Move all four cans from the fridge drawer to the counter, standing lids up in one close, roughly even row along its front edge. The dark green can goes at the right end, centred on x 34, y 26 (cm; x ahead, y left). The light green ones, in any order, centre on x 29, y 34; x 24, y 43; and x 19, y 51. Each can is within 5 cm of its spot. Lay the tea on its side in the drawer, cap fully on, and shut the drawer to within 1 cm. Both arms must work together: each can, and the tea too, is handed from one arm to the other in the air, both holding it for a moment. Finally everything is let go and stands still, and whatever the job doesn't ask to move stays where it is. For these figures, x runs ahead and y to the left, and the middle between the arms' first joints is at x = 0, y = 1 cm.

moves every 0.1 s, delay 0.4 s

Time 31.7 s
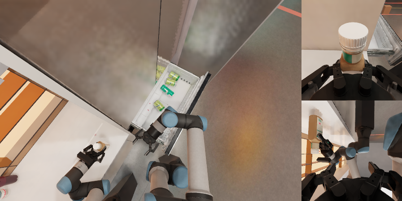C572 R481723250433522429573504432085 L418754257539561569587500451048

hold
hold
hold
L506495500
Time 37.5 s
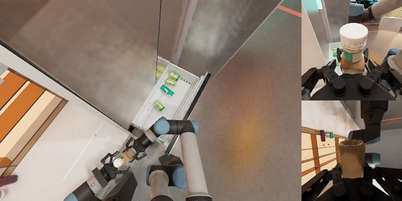C572 R465721240426509434566498425048 L465711240569539561567499426085

L490494491
L491495491
L492495492
L495496494
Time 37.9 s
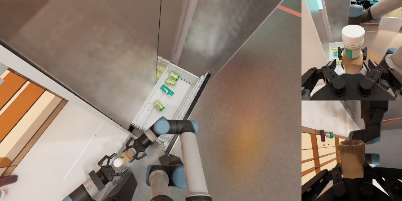C572 R465721240426509434566498425048 L462709238569539561567499426085

L495492494
L495487495
L495482494
L495482495
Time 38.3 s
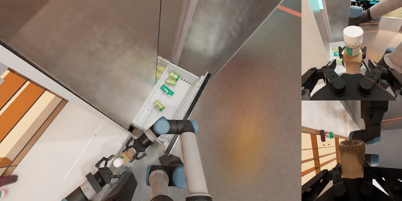C572 R465721240426509434566498425048 L460708236569539561567499426085

L496486496
L498491497
L499495498
L500497498
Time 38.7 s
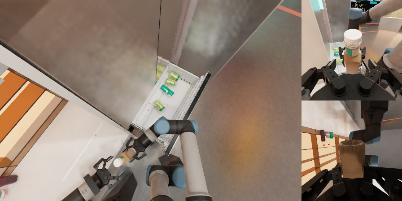C572 R465721240426509434566498425048 L459706235569539561567499426085

hold
hold
hold
hold
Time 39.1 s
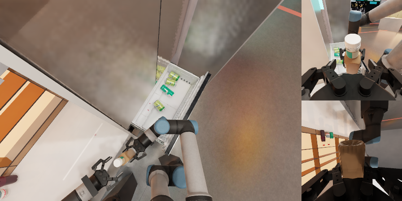C572 R465721240426509434566498425048 L458703234569539561567499426085

hold
hold
R500501500501500500490
R502505501503498501490
